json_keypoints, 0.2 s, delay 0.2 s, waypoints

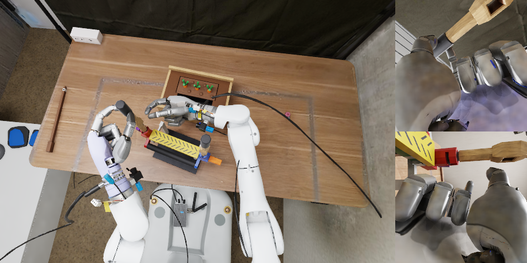R 549 127 265, -59 79 14, -49 -50 72, 32, tips -64 -139 231, -60 -180 231, -30 -142 132, -10 -145 128, 10 -152 121. L 504 147 407, 88 -48 2, 48 87 -6, 19, tips -53 159 213, -54 189 216, -24 158 120, -4 160 116, 15 166 107. Camera 337 -46 882, 26 2 -96, 8 -100 0
{"right": {"points": [619.8, 31.6, 247.8, 561.9, 139.9, 246.5, 536.2, 114.1, 283.8], "thumb": [-64.0, -139.1, 230.7], "index": [-60.0, -180.2, 231.1], "middle": [-30.1, -141.9, 132.0], "ring": [-9.6, -144.8, 128.3], "little": [9.7, -151.8, 120.8]}, "left": {"points": [398.8, 204.8, 405.3, 513.4, 164.2, 406.0, 494.5, 129.9, 408.4], "thumb": [-53.2, 158.6, 213.2], "index": [-53.6, 189.2, 216.0], "middle": [-24.4, 157.6, 119.7], "ring": [-3.6, 159.5, 116.1], "little": [15.4, 165.6, 107.5]}}

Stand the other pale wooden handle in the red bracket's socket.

{"right": {"points": [619.6, 31.9, 248.2, 562.3, 140.7, 245.9, 535.3, 113.7, 284.9], "thumb": [-63.9, -139.5, 230.6], "index": [-59.9, -179.9, 231.0], "ring": [-9.5, -144.7, 128.4], "little": [9.7, -151.9, 120.7]}, "left": {"points": [403.8, 214.0, 404.7, 509.5, 156.4, 405.4, 498.5, 139.7, 406.7], "thumb": [-53.4, 158.3, 213.4], "ring": [-3.6, 159.6, 116.0]}}
